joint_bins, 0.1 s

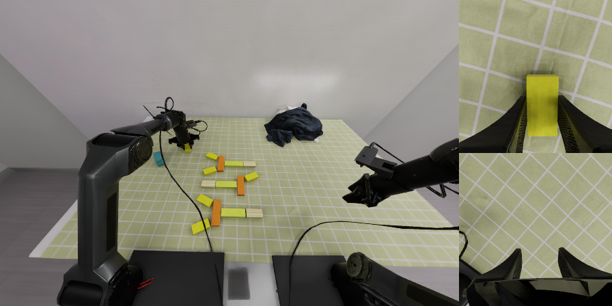R joints -34 72 -46 17 65 -81, 200 -368 116, 18 16 -97, 64 -77 -1, 45. L joints -5 134 -109 4 54 -24, 521 247 17, 24 6 -97, 24 -97 0, 29. Camera 16 28 504, 68 -1 -73, -1 -100 1

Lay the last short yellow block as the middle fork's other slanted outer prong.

128 128 128 128 128 128 117 127 125 130 126 130 133 0
